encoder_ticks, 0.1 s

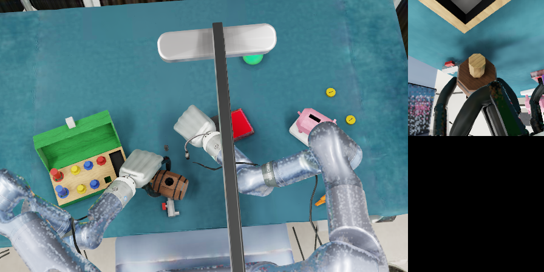R joints 72 -101 15 -85 -22 52 -75, 424 12 44, 2 6 -100, 70 71 5, 31, tips -10 93 119, -24 120 144, -25 78 85, -39 80 71, -56 81 63. L joints -53 -83 7 -110 48 62 30, 304 105 52, -30 -64 -71, 91 -42 0, 62, tips 36 83 131, 54 138 142, 40 78 77, 54 79 64, 69 81 54. Camera -60 29 1331, 35 -3 -94, -9 -100 0
2872,897,2214,1081,1795,2639,1192,31,-10,93,119,-24,120,144,-25,78,85,-39,80,71,-56,81,63,1448,1106,2130,791,2593,2756,2395,62,36,83,131,54,138,142,40,78,77,54,79,64,69,81,54

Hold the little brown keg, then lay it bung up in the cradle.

2905,892,2209,1089,1849,2642,1162,0,-10,93,120,-24,120,144,-24,78,85,-39,80,71,-56,81,63,1448,1106,2130,792,2593,2756,2395,16,36,83,131,54,137,142,40,78,77,54,79,64,69,81,54
